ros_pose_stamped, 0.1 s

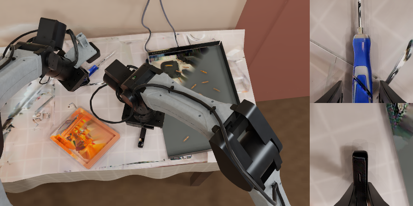R 285 5 22, -1 -1 -100, -19 -98 1, 12. L 429 187 17, 26 -29 -92, -73 -68 1, 39. Camera 4 -4 859, 38 -2 -93, -1 -100 2
right_pose: {position: {x: 0.2850, y: 0.0055, z: 0.0223}, orientation: {x: 0.996, y: -0.093, z: -0.003, w: 0.004}}
right_gripper: {position: 0.0124}
left_pose: {position: {x: 0.4287, y: 0.1874, z: 0.0174}, orientation: {x: 0.900, y: -0.388, z: 0.180, w: 0.084}}
left_gripper: {position: 0.0389}

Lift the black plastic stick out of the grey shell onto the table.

right_pose: {position: {x: 0.2813, y: 0.0089, z: 0.0167}, orientation: {x: 0.996, y: -0.089, z: -0.006, w: 0.008}}
right_gripper: {position: 0.0000}
left_pose: {position: {x: 0.4285, y: 0.1874, z: 0.0172}, orientation: {x: 0.900, y: -0.388, z: 0.180, w: 0.085}}
left_gripper: {position: 0.0397}
